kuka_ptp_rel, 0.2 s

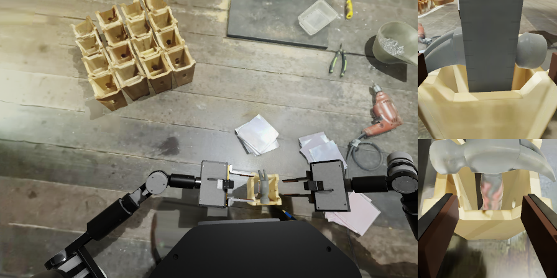R joints 109 -65 -114 -110 71 83 -48, 281 -154 191, 5 75 -65, 100 -5 1, 37. L joints -91 -84 143 -99 -80 45 76, 288 -36 173, -12 -99 -12, -99 12 0, 73. Camera 222 126 945, 29 -4 -96, -4 -100 3

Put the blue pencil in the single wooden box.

R: PTP_REL {A1 0.05, A2 -0.01, A3 -0.05, A4 0.03, A5 -0.04, A6 0.04, A7 -0.03}
R: GRIP(37.8)
L: GRIP(73.9)
